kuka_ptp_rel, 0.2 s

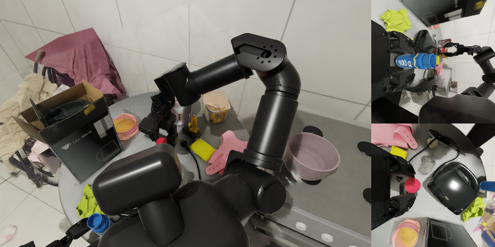R joints 31 -142 -35 -121 -47 13 53, 390 -144 129, -2 14 -99, 82 57 6, 49. L joints 100 59 57 -141 42 -20 -42, 195 166 100, 25 -92 -32, -97 -26 0, 51. Camera -111 20 808, 60 -33 -73, -50 -87 -1

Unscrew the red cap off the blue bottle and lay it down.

R: PTP_REL {A1 2.25, A2 -5.26, A3 4.08, A4 -0.83, A5 -1.59, A6 2.31, A7 -6.89}
R: GRIP(6.8)
L: GRIP(10.6)
